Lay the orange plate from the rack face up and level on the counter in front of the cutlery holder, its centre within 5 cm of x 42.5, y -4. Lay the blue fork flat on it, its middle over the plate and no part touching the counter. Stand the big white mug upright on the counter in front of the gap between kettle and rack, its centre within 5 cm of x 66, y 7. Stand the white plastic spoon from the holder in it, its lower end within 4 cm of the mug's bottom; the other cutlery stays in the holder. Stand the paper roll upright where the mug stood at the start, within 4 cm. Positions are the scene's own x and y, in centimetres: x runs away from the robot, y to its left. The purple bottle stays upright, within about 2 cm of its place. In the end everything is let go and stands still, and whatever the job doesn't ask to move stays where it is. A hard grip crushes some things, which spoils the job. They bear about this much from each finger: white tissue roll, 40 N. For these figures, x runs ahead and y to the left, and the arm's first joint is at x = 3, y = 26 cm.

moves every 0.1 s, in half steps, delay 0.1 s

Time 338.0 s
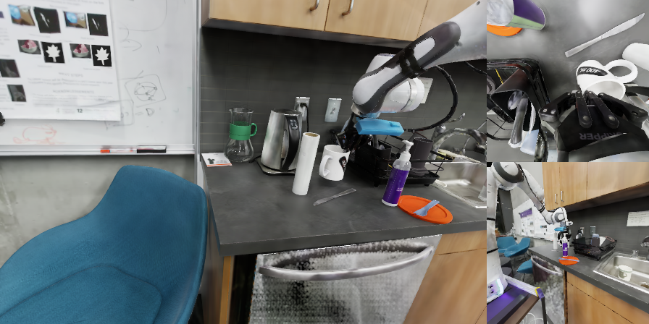C523 R598578465496597525401499487008e627468343

R503532519
R505528518
R504528517
R504528517
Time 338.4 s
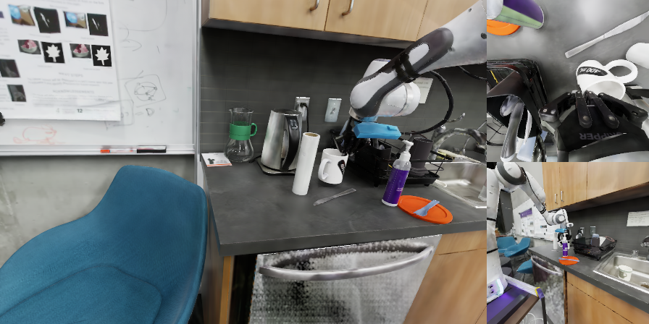C523 R598581466496597524401499487008e626469346

R504530517
R504526517
R504522517
R504516517
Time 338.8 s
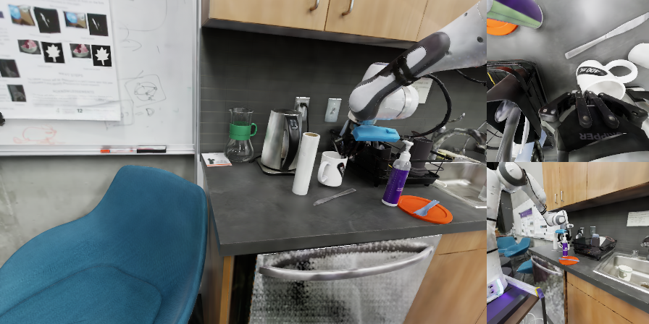C523 R598583466496597523401499487008e626470347

R504512517
R506510516
R506510516
R503510512
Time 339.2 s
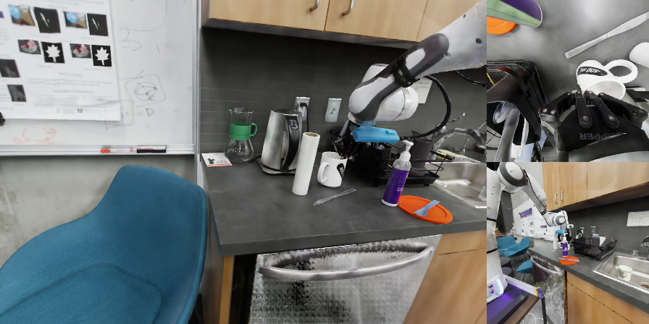C523 R598584467496597524401499487008e626470348

R500510507
R497506502
R496500501
R497498499
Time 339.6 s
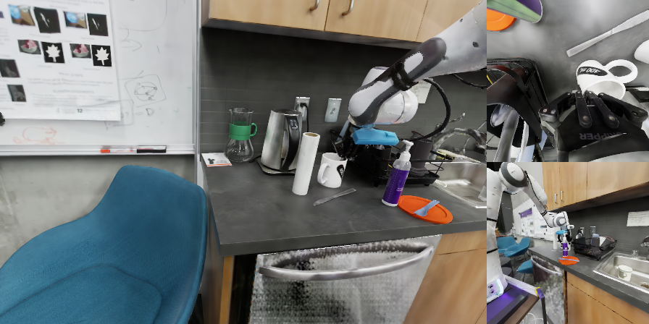C523 R599585468496597525401499487008e626471349

hold
hold
hold
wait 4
R499498498499500498526
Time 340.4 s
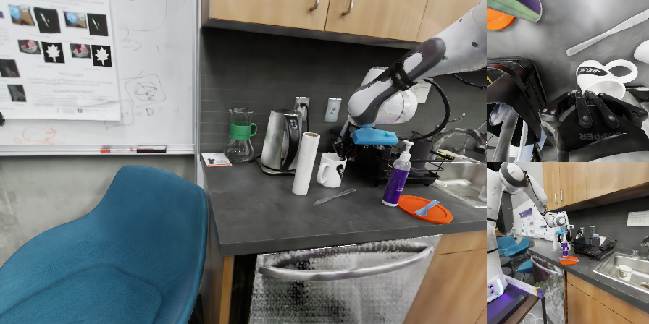C523 R599585468496597525401499487008e625471349

R499498498499500498526
R502474492499500498526
R504456481499500498517
R515424468503504493509
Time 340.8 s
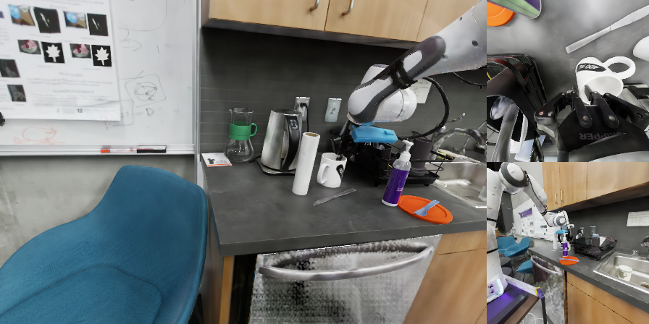C523 R598582470495596527401499487035e626470347

R524398460508508490500
R538402463515516483500
R546420464522522478500
R553444467527526475492
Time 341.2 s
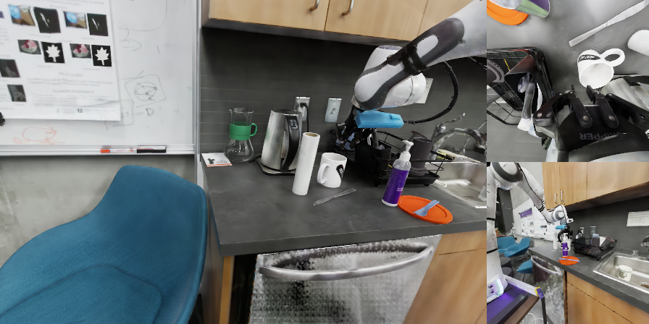C523 R601566470503593536401506492035e627466340

R554460473531528474492
R552464480534528475490
R547464483535526477500
R544464487536526478494
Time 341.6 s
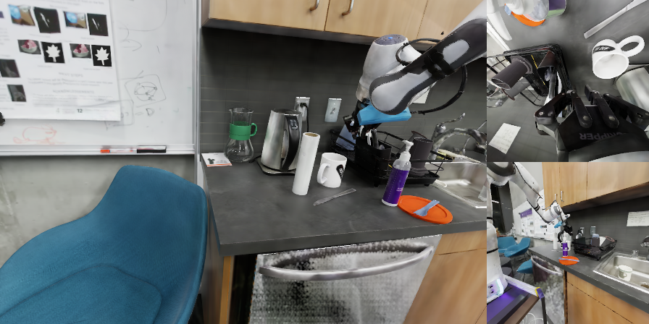C523 R609558470520586548402520506026e628464333

R544464487536526478500
R537484487527520482500
R527504487517516486500
R518518488511512491500
